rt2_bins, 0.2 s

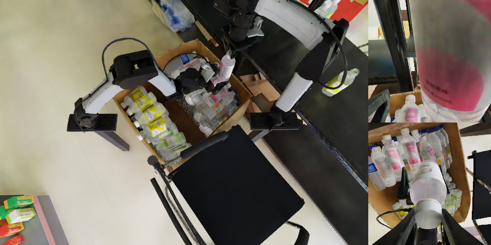R 201 -181 209, -2 2 -100, -91 -40 1, 30. L 216 -171 39, 45 -88 -12, -89 -45 0, 97. Camera -291 2 829, 33 -1 -94, -1 -100 0

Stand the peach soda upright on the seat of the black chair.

0 128 128 129 129 128 128 204 127 127 133 125 127 127 0
